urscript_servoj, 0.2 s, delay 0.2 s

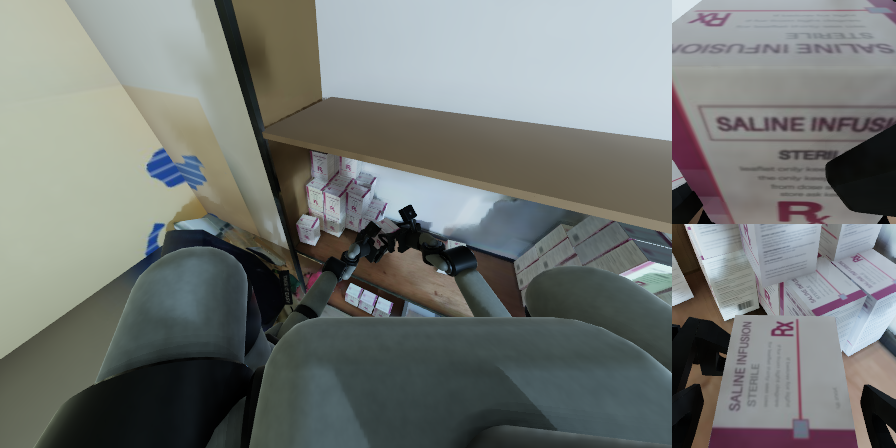R joints 22 32 0 -134 11 37 -24, 516 -134 150, 73 50 -46, 56 -83 0, 89. L joints 10 7 -27 -93 -10 5 -30, 522 -114 86, 54 -80 -26, -83 -56 0, 70. Torso joints 680. Base. Camera 65 62 657, 69 0 -72, 0 -100 0
servoj([0.3785, 0.5648, -0.0073, -2.3465, 0.1916, 0.6394, -0.4229]) # right
rq_move(3) # right
servoj([0.1813, 0.1161, -0.4679, -1.6294, -0.1703, 0.0801, -0.5228]) # left
rq_move(56) # left
set_torso([0.680])
set_base([0.000, 0.000, 0.0000])

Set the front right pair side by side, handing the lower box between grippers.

servoj([0.3747, 0.5628, -0.0097, -2.3419, 0.1915, 0.6440, -0.4202]) # right
rq_move(1) # right
rq_move(76) # left
set_base([0.000, 0.000, -0.0003])
